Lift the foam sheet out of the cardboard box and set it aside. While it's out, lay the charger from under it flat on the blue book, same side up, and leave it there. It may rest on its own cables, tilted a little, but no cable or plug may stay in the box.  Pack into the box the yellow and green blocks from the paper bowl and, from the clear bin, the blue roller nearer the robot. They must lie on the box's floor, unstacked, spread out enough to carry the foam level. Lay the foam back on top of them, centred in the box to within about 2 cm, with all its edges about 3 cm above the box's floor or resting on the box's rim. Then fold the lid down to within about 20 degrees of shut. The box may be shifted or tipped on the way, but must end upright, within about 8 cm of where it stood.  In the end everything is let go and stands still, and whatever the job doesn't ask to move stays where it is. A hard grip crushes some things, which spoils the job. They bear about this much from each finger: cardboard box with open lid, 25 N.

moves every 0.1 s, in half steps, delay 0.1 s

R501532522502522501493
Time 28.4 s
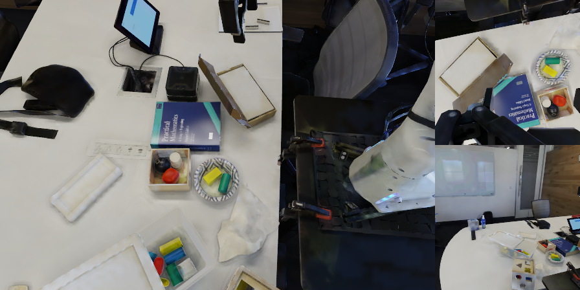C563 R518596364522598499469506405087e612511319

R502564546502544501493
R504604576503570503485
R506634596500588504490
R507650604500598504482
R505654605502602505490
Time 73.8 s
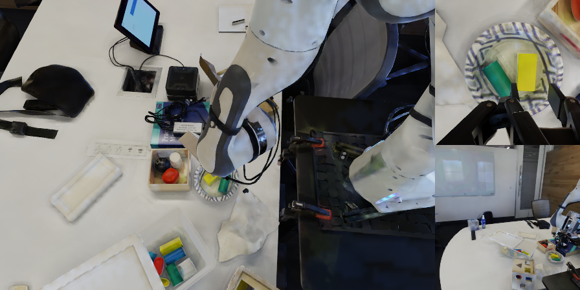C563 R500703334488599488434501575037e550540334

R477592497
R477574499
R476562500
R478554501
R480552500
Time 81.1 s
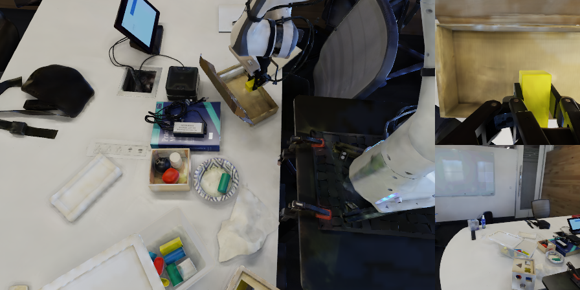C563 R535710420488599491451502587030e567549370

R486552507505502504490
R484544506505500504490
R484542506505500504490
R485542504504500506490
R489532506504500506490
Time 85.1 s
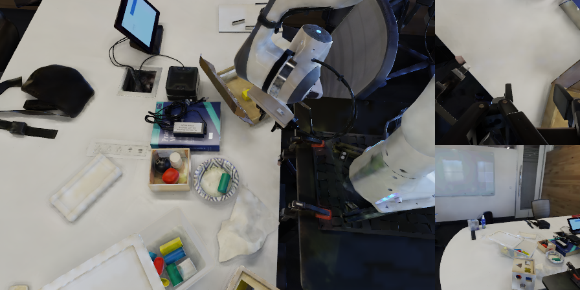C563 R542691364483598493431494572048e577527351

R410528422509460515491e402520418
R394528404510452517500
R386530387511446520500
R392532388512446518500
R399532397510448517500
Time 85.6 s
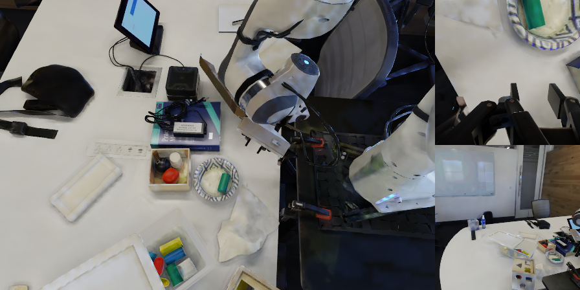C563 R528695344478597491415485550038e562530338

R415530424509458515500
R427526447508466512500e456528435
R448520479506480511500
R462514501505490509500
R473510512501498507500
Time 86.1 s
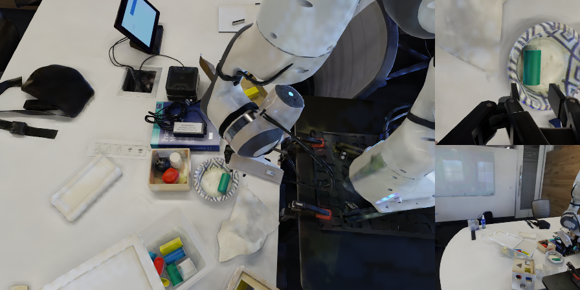C563 R517698328475596489406479527038e554533324

R477506518501502507500
R479504517499502506500
R480504515499502506500
R483504510
R489504504
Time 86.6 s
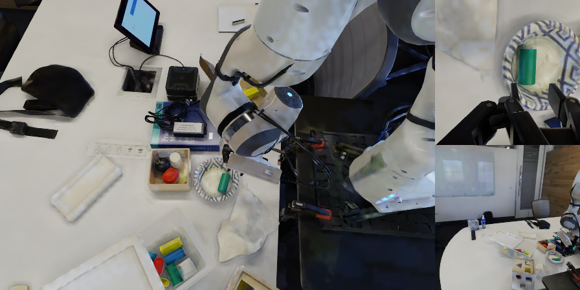C563 R515699330473596490406476526038e553534323

R494502499
hold
hold
hold
hold
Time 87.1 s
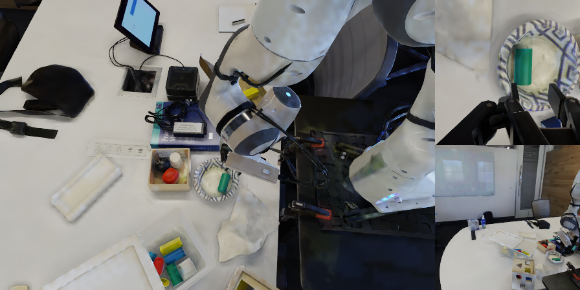C563 R514699330472595490407476526038e552535323

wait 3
R492528499
R480558496
R473586492
R471604492
R475598493
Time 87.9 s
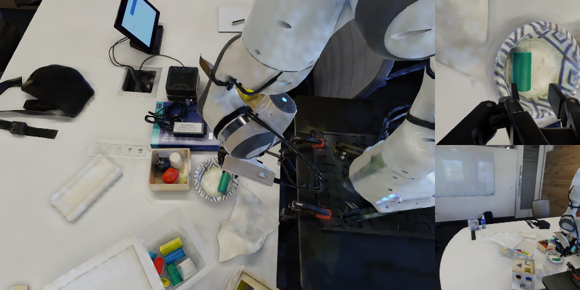C563 R511705329471595489407475527038e548539322

R479586498e443578475
R481568498e456564476
R483556499
R483548495
R485546495
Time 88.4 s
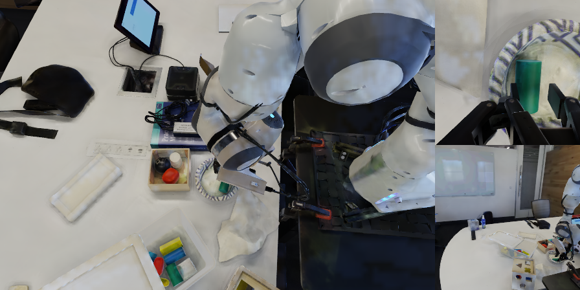C563 R508718328472595489406476525038e539551318

R488534497
R492522499
R496512498
R496506498
R499502497
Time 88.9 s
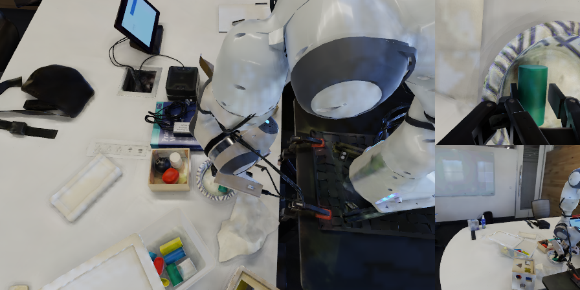C563 R507723328472596490406476525038e537555317

R499502497
R499502497
R499502497
hold
hold
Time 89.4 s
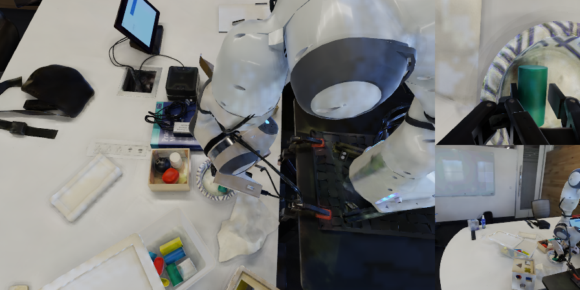C563 R506723328472596490407476526038e537556317

hold
hold
hold
hold
R501500498500500500462
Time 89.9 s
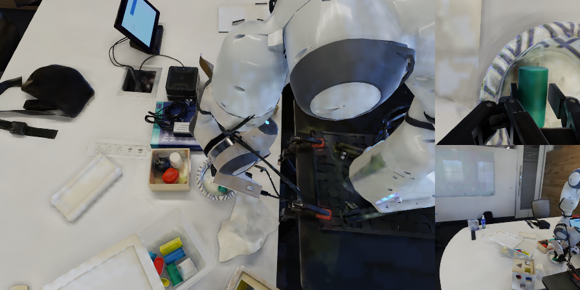C563 R506723328472596490407476527038e536556317

R501500498500500500462
R501500498500500500465
R502500501500500500469
R511464505500500500469
R522430510500500500469
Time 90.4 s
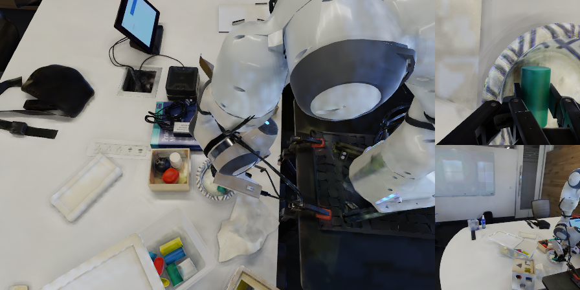C563 R506723327472596490407476527031e537555317

R536380513e570390509
R548336519e606354518
R567322542499510497490
R583324565495520496490
R600364596492536494490
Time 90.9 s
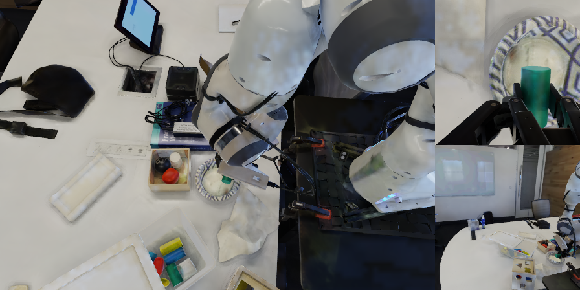C563 R512707331474596491407478530031e545543319

R610402622491546492490
R617434638490554489490
R618452641489556486490
R613460636489556484490
R606460633489558484490
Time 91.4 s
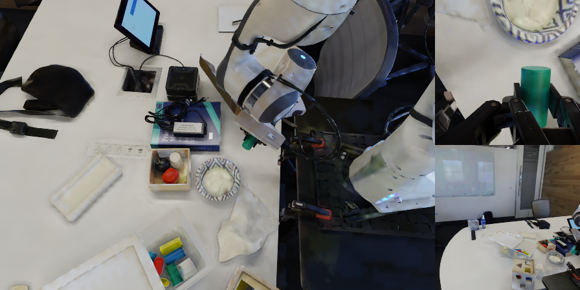C563 R532694358479598492423488562031e563529336

R599462633491558485490
R595462633491558485490
R559484635494546489490
R522508636494536493490
R479534624496522498490
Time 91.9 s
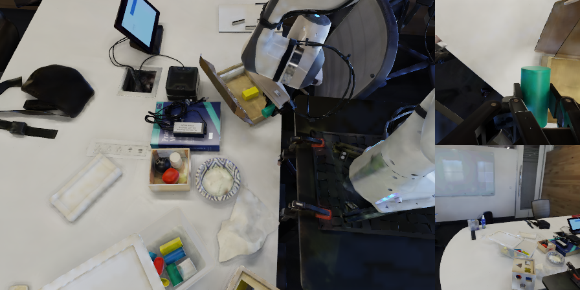C563 R547692382486599493446498584031e571528347

R448556619498510499490
R443566602
R447568586
R466550559
R480530537
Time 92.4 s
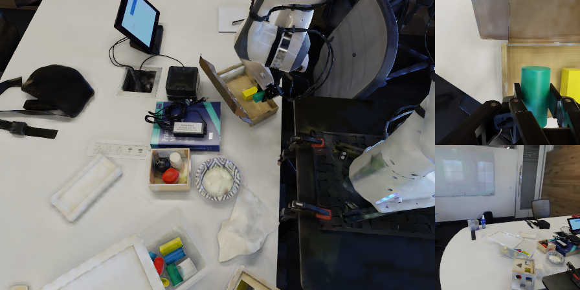C563 R541699400486599493453500588031e565535354

R489512521
R493500512
R493494510
R494492508
R497494507
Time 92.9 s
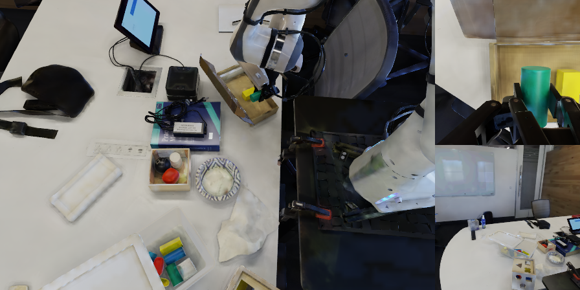C563 R539703403487599493452500588031e562540356

R498494504
R499496502
hold
hold
hold
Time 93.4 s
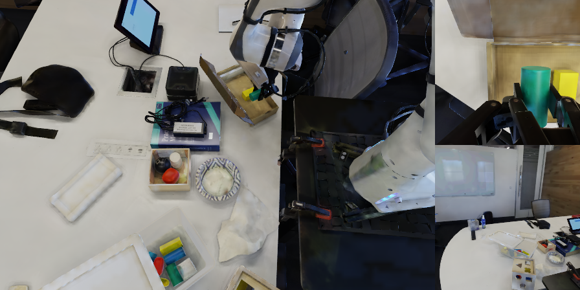C563 R539702404487599493451500587031e563540357

hold
hold
R498496499
R499496497
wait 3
R502500496
R502500496
R498528495
R494556493
R492576492
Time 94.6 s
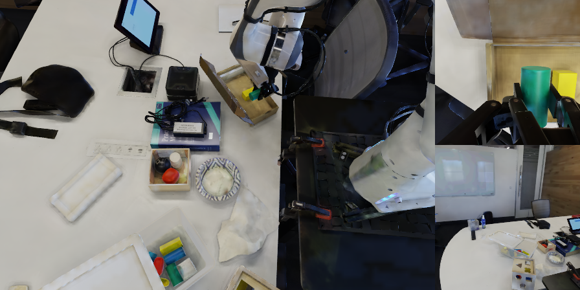C563 R538702403486599492452500588031e563540357

R491592500
R492590508
R492582514505498498490
R494574515505498498490
R493566517507498499490
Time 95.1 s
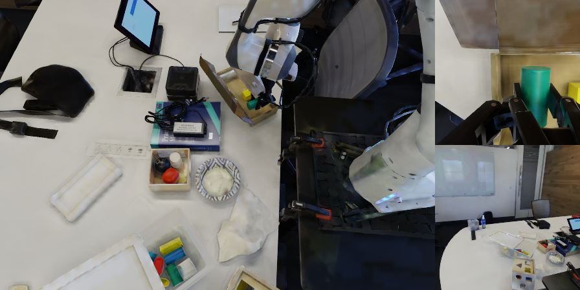C563 R537713400486598490452502588031e560547362

R494562515507498499490
R494562513507498499490
R497552512507498499490
R499540513505498498490
R502530512505498498490
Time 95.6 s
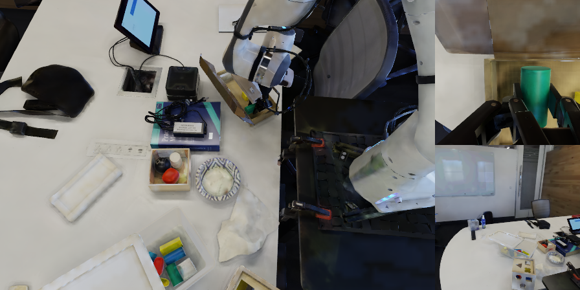C563 R536720400485598490452502588031e558553366

R502524512505498498490
R502520512505498498519
R502520510505498498519
R503520508505500498519
R502516505503500497512
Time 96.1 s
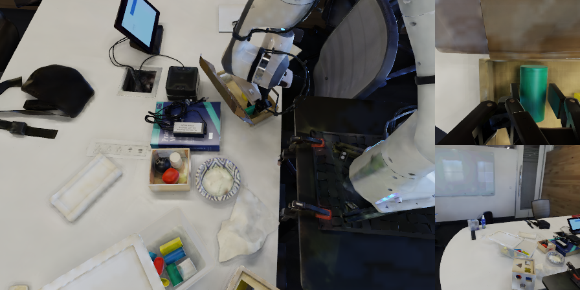C563 R536722401486599491451501587047e557556367

R501510503
Re502504505
Re505498504
R498496499
R499496497
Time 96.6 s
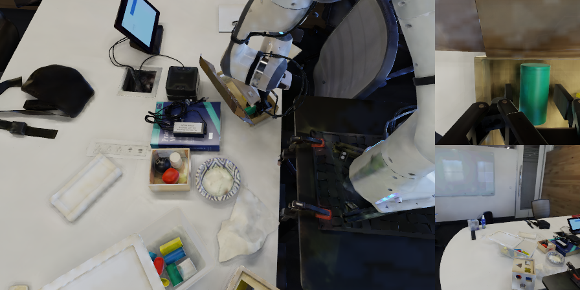C563 R535723402487599493451500587049e557558367

R503496499
R503496499
R503496499
R503496497
R502496496
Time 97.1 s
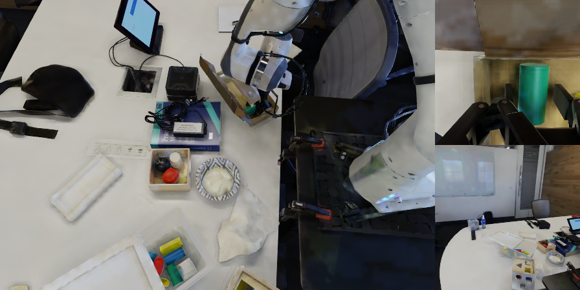C563 R536723402487599493451500587049e557558368

R500496496
R500496496
R502496496
R502496496
R503496497
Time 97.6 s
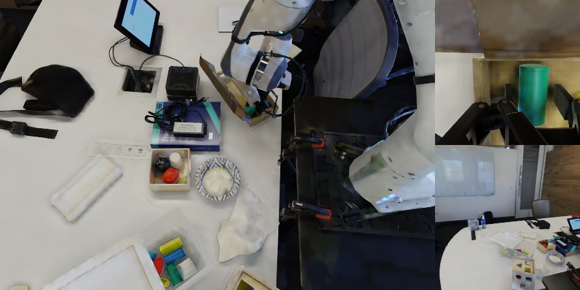C563 R535724402487599492452500587049e557558368

R502494496
R501494498
R500496500
hold
hold
hold
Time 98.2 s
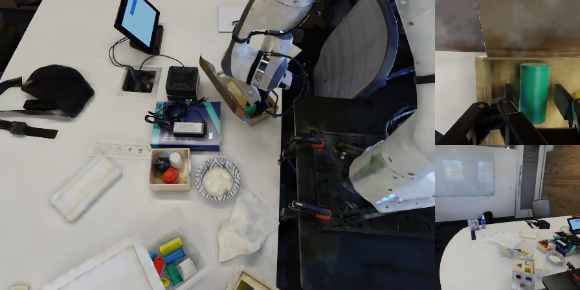C563 R536723401487599492451500587049e558556367

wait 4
R504488500
R507474499
R512460498
R512450498
R512428498
R514412497
R519378491
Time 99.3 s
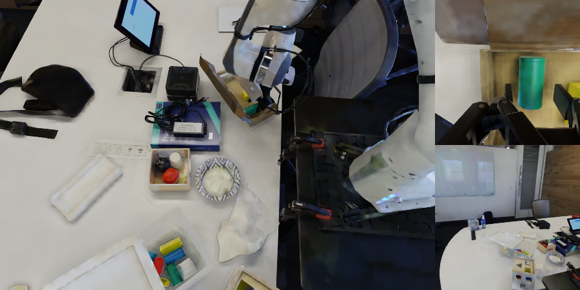C563 R537716403488599494451499587049e559551364

R527350483
R544354443
R562368403496500505500
R555398358496500505500
R545420336
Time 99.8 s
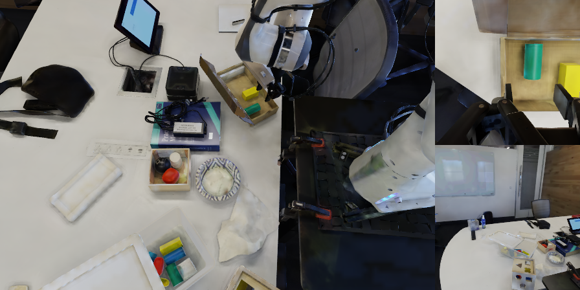C563 R545694395488599493451500587049e568532350

R496434339
R453440347
R418444357
R402446364
R398448368
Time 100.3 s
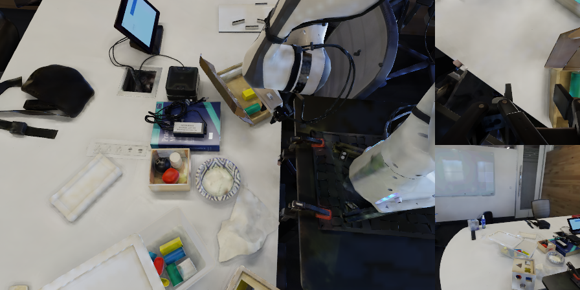C563 R541685368488599492451501587049e575521335

R400450374
R401452376
R401452376
R402452374
R401452376
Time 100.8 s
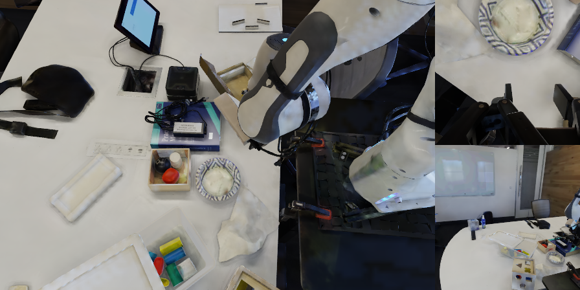C563 R522677342488599492450501587049e579517322

R402458379499502502494
R398462379499504502494
R397484377497504501495
R393506375
R396532374499504497500
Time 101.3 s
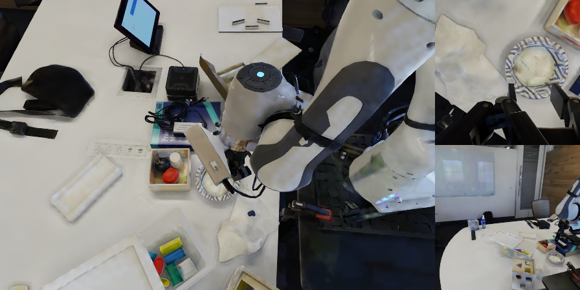C563 R504670314485599493451499587043e579517313

R394556373500506496500
R392570372501506494494
R389578373502504494494
R390576382502504494495
R393574390502504494500
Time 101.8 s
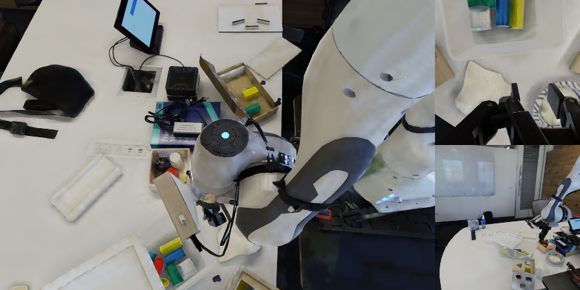C563 R491676290486599492452500588036e569523304

R406564411502504494500e429578412
R417554429e446570420
R438540458
R456528476
R468518493
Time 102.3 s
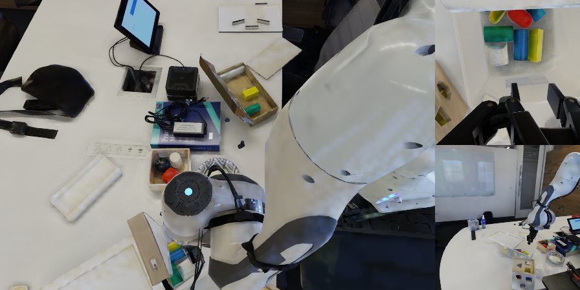C563 R480684275487599494453500588036e560533292

R475512502
R480508502
R481508498
R484508497
R488508497
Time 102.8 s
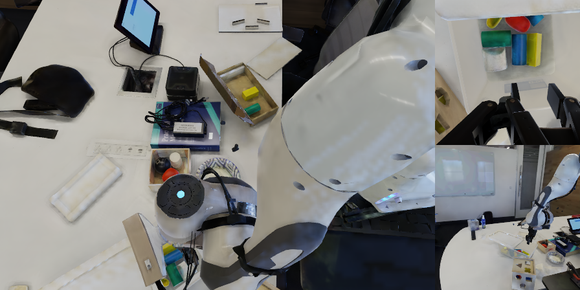C563 R478685275488599494455500589036e558534290

R494508498
R498504499
hold
hold
R502496501
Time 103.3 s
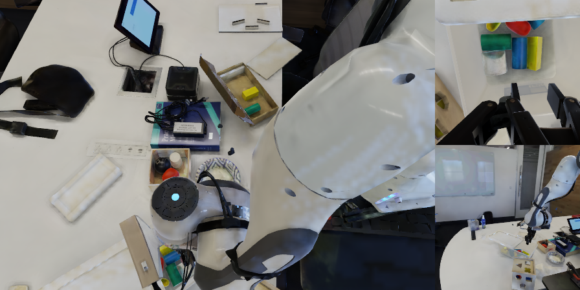C563 R477686274488599494454500589036e557536289

R502496501
R502496501
R502496501
R502496501
R502496501
R502496501
R499528497
R494562493500498500500
R489606491
R478644486501496503500
R471654487
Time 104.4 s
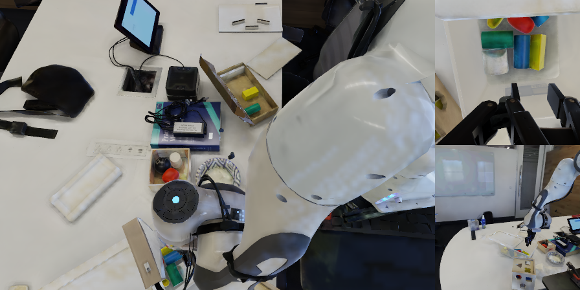C563 R477692274490599494453501588036e554540288

R469652486
R471624487
R471596485
R473572486496502505500
R476560485496502505500
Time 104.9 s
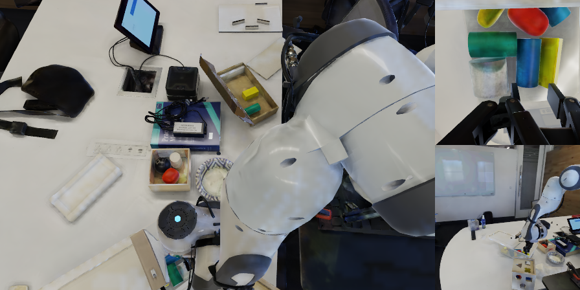C563 R475715273490599496452499588036e543557285

R480554487496502505500e475554498
R481554488
R485544489
R489534491
R491524492
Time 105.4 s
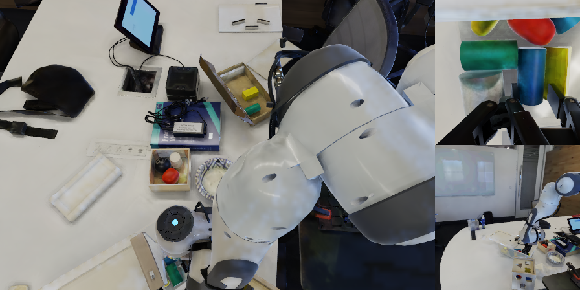C563 R473720272490599495452500588036e540563284

R492518492
R492514492
R494514493
R498514495
R499510497
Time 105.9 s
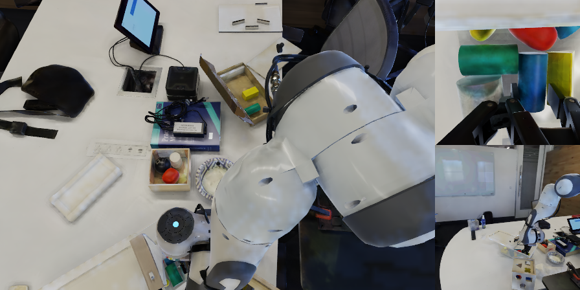C563 R472722272488599494453499588036e539565284

R501506498
hold
hold
hold
hold
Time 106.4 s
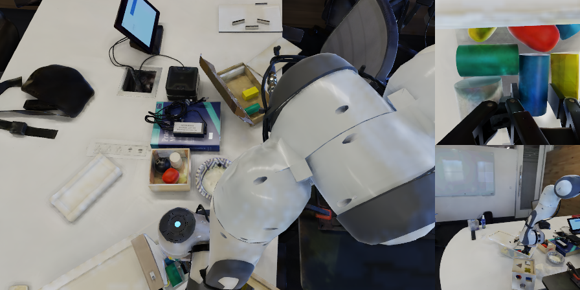C563 R472723272488599494453500588036e539566285

hold
R501498498500500500464
R501498498500500500464
R500498500500500500466
R501498503500500500469
R505462504500500500469
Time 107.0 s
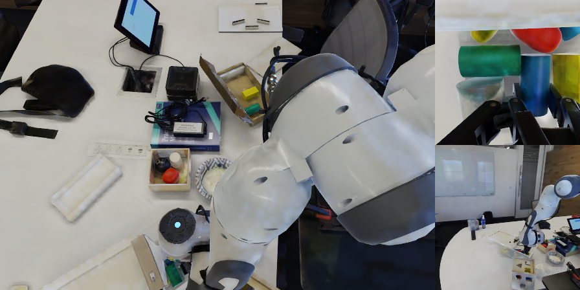C563 R472723271488599494453500588031e539565285

R509424508500500500469
R517376512
R530336517
R543310521
R554300521503500493490
R570308535501500492490
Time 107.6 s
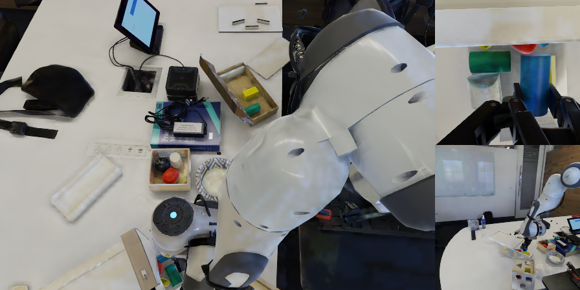C563 R470703272485599493452499588031e546551286

R583322549501502492490
R605378589501504492490e610380552
R623428623503504493490e589406565
R634472643502502494490
R633496650
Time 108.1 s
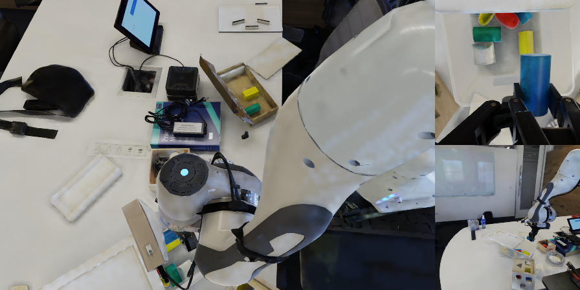C563 R483679286487599494452499588031e563529294

R626502651
R620500646
R614498639
R610494637
R607494636
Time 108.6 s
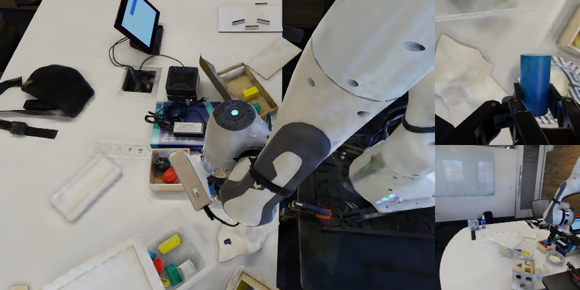C563 R503683314488599494453499588031e566524309

R607496636
R605496635
R602498636
R600500635499496502490
R599502634
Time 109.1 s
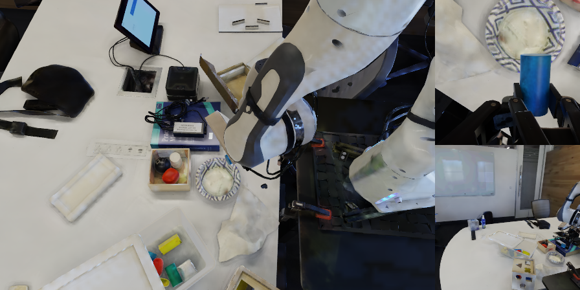C563 R522685341488599494453500588031e569522324

R597504634e528494556
R596506631e527498553
R594508626
R591510627494498504490
R576514636494500504490
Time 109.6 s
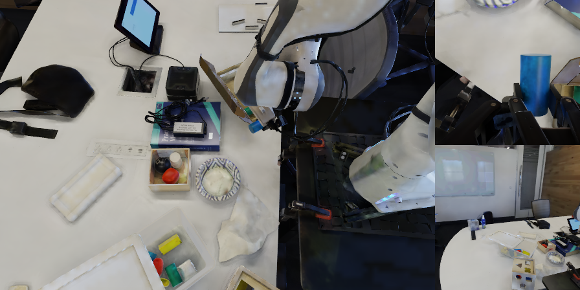C563 R539686365488599495451498587031e573522336

R561520646494500504490
R514530652495500502490
R476542655
R443552652
R426560651
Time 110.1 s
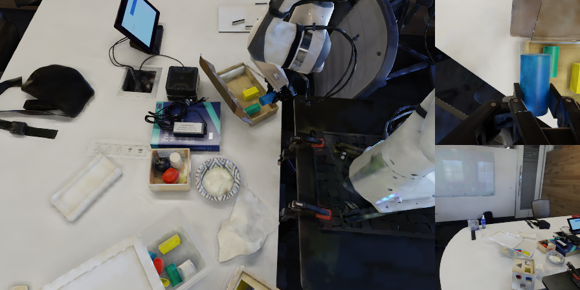C563 R546688393485599495451497587031e575526347

R421566651495502496490
R422568654495502496490
R428564650496504494490
R435562644496504494490
R447552621496504494490
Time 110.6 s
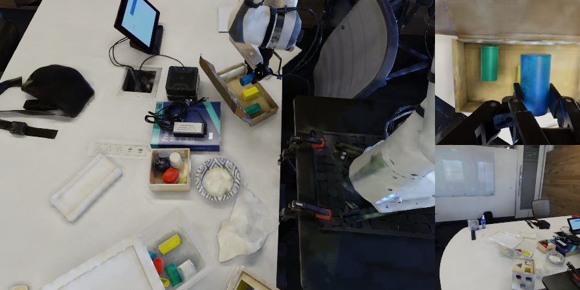C563 R531695419484599494450497586031e564539358

R459546600496504494490
R478534567494504493490
R492522538494504493490
R500512520496502494490
R505506509496502494490
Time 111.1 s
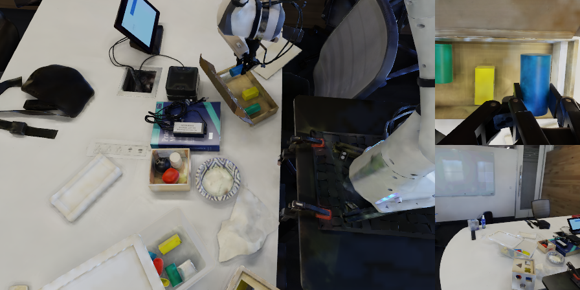C563 R524701433484598494450497587031e559550364

R508502506496502494490
R509502504496504494490
R509502504496504494490
R506502502
hold
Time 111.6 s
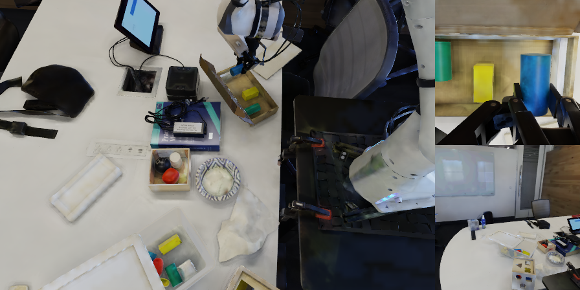C563 R525702434486599492451500587031e559551365

hold
hold
hold
hold
hold
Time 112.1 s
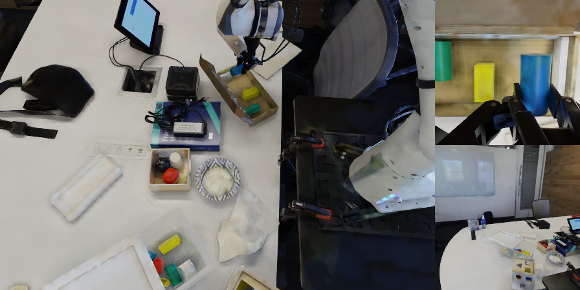C563 R525702434487599492451500587031e558552365

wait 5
R497526497
R493554495
R490574493
R485586495
R482578501
R482566507504502506490
